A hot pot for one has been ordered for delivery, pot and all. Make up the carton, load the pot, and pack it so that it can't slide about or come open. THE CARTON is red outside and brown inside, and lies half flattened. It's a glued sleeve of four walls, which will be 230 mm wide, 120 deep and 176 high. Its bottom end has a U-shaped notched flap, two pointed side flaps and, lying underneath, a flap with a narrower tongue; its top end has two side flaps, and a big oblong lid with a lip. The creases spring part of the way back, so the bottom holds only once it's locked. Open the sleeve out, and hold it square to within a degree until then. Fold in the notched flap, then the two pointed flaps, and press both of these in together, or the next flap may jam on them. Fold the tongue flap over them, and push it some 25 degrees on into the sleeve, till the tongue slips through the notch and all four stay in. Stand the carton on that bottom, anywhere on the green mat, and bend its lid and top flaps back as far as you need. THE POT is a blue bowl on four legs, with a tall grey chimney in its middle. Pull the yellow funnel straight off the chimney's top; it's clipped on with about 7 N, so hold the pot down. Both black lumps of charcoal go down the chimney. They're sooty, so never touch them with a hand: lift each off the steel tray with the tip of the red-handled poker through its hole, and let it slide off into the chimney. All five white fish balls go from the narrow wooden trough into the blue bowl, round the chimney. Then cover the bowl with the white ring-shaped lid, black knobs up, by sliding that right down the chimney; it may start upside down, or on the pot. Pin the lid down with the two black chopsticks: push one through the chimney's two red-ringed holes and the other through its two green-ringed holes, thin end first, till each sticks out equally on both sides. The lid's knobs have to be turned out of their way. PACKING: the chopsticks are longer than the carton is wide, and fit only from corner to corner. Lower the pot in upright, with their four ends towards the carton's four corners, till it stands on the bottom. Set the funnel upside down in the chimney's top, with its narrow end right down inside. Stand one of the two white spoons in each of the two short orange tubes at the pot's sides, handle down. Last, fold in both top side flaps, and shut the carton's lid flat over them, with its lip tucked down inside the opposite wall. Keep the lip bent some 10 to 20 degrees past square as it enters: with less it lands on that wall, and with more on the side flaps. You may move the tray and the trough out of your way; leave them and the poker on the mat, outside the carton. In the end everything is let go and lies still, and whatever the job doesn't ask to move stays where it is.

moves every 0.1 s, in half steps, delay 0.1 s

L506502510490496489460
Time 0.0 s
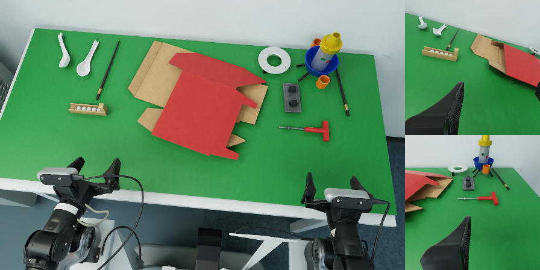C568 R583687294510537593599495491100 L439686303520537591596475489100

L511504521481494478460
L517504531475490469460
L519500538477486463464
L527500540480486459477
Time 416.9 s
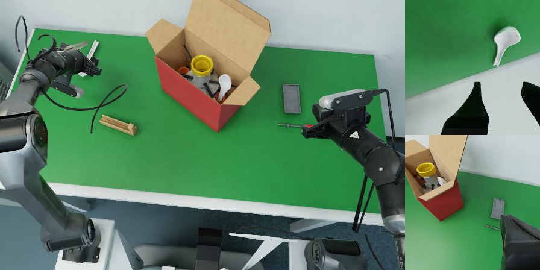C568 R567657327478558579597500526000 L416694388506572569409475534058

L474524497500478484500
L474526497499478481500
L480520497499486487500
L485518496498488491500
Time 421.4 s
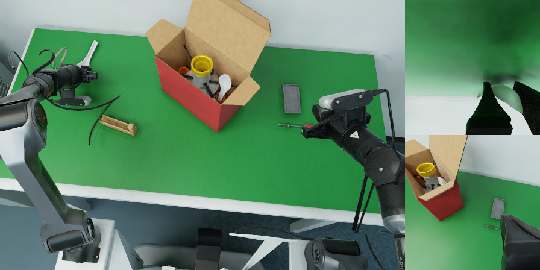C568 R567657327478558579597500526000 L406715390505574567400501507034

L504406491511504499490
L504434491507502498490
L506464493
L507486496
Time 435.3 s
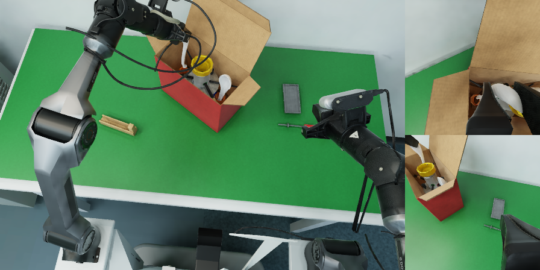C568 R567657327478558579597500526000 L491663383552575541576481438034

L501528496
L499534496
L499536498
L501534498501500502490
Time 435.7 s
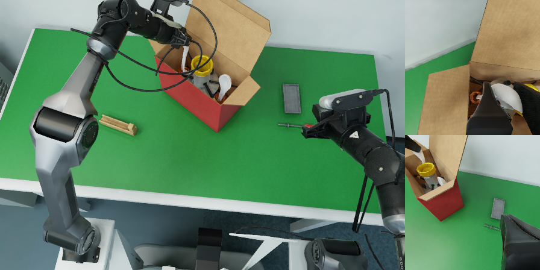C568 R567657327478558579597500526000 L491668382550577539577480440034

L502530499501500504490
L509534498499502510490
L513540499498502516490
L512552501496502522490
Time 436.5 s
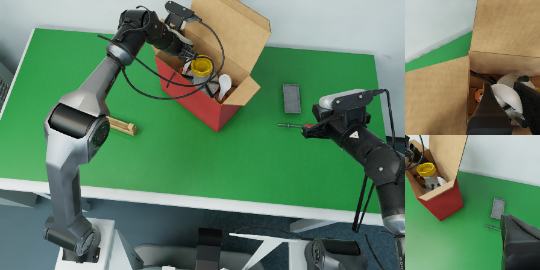C568 R567657327478558579597500526000 L493681381540585536578490438034

L498508499499498504511
L498506499499500502508
L499506498
L498506499
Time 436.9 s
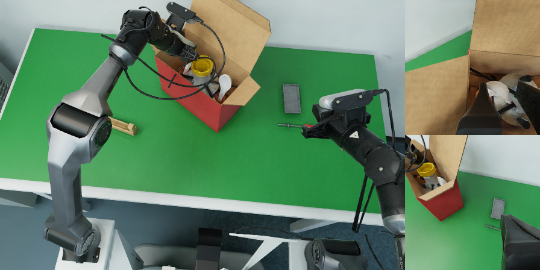C568 R567657327478558579597500526000 L493681381538585535578491438044

L498506499
L493482494
L489460489
L482434481
L475412479502498501500
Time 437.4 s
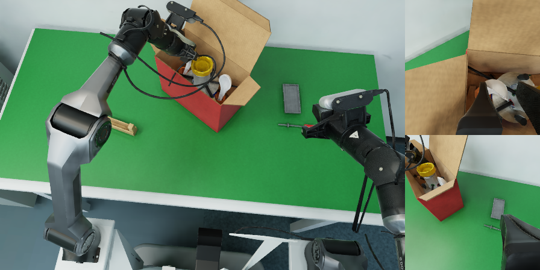C568 R567657327478558579597500526000 L493679380538586534577491437044

L465396470507498498500
L458390462509498496500
L466424472507496498500
L477464484
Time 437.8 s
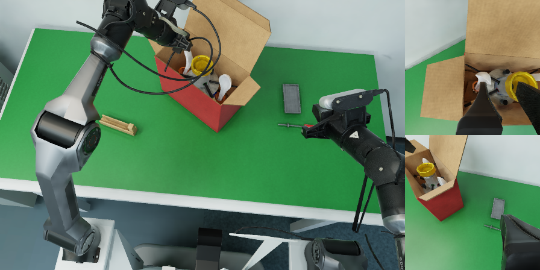C568 R567657327478558579597500526000 L489661376540583539577492437044

L487500493
L493510496
L493508496
L493506496
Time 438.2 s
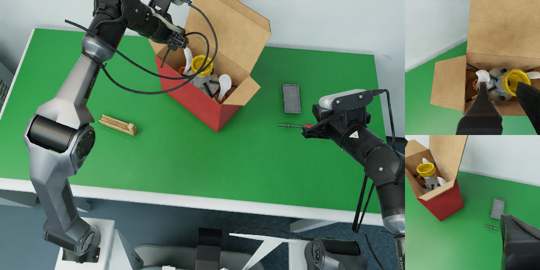C568 R567657327478558579597500526000 L488658375540582540577493437044

L492506498
L492506498
L492506498
L494506498
L492506498
L494506498
L494506498
L494504498
L496504499
L497504497
L497504497
L494504498
L494502498
L494502500
L494502498
L494502498
L496502499
L496502499
L496500499
R472496511495506505500 L479490517508510494460
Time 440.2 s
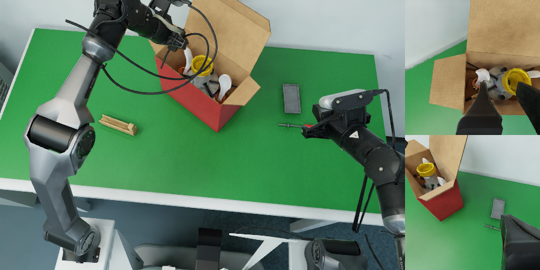C568 R567657327478558579597500526000 L487659375540583539578492437044

R445492521489510511500 L464480534516518486460
R455488521491510510500 L469482531516518486472
R462496517491518504500 L466480536521518483492
R467500514494518498500 L481486524516512488500
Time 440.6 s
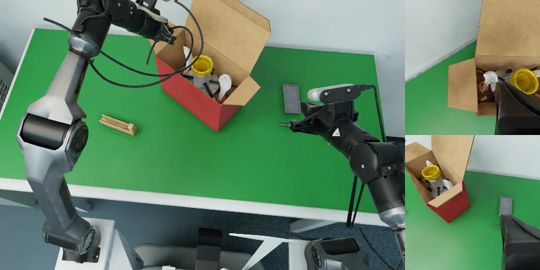C568 R560658328479562576597507522000 L482658379547578541572492432000

R448498515490530497500 L475480531521518485500
R442500518492540492500 L462482544524520479500
R436502516494550490500 L450488557529526477500
R451500514504548491500 L441504565529526475500
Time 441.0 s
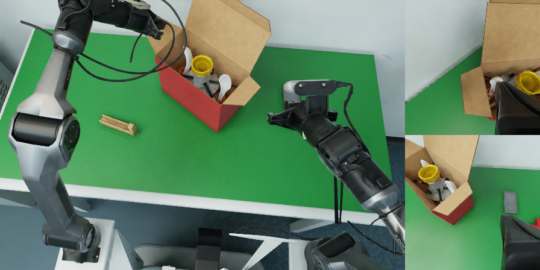C568 R550659330491568573600505507000 L477655384558569543564494423000

R466496512513540491500 L439514565529528475500
R483494508512524495500 L463508540521522483500
R486492507512522495500 L470510529521520483500
R478494506514522495500 L472510526522522479500
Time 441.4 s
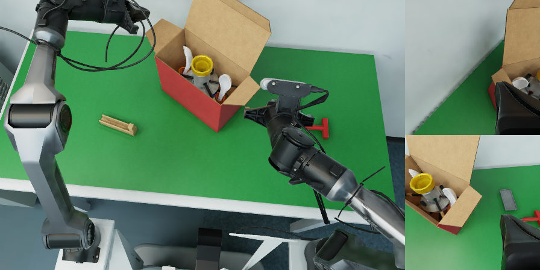C568 R544661331508565575599502488000 L467657394571555545554498416000

R473520507514524495500 L477534523524522481500
R473544509514522495500 L479558517519520482500
R480564511511516497500 L492578506509516488500
R492578508507508496500 L501588498502514492500
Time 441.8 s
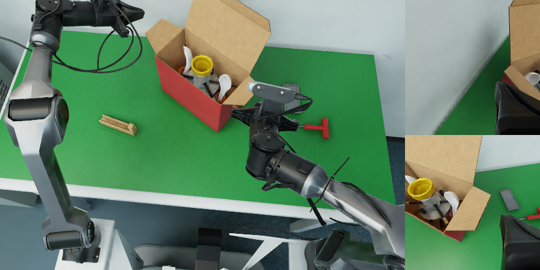C568 R539665333517561577597502477000 L463663399579543543546504411000

R498556506505504495500 L508564494497510495500
R497526503 L522530479497508497500
R498504501 L538504465497508495500
R481494516 L548480459497506495500
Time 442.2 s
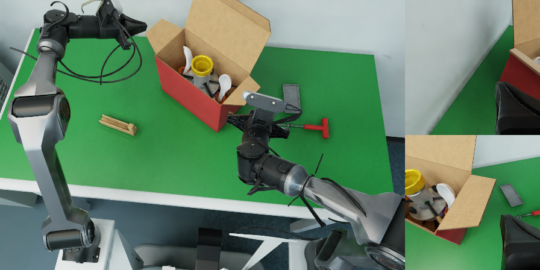C568 R539674333521560578596501473000 L463674397582543539542503409000

R463490531 L551460462501504496500
R455474538 L544446466
R459458537 L539440469
R467448531 L545450464
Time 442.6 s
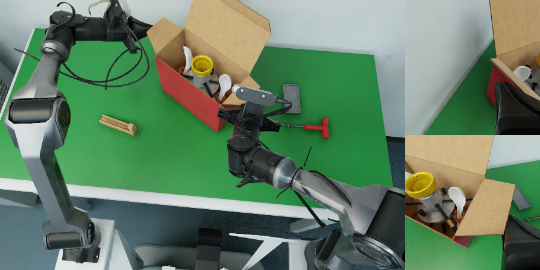C568 R532672338519559578597502475000 L470668391583542537539503408000

R472444528 L550462459
R469450531 L555482455
R466458536 L558496453
R460476541501502498500 L555514457
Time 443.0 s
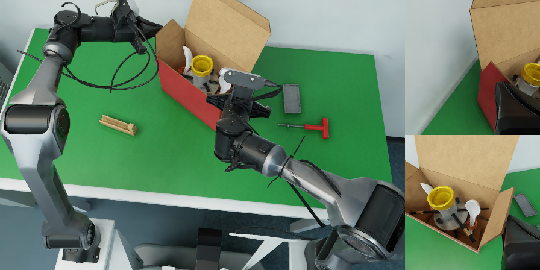C568 R525664343519559579597502476000 L477663385582542537540503408000

R458490543 L552528460
R460508541 L544540466
R461522539 L539548471
R468534533 L526534480
